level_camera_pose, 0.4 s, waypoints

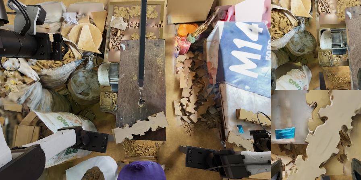R 566 947 -41, 19 98 0, 2 -1 -100, 84. L -291 415 256, 4 89 46, 100 1 -10, 98. Camera 1123, -7 96 27, 100 7 0
R641737240519598500502499400084 L427604314504589546600501490098

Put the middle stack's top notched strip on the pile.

R641746237517598491458499409080
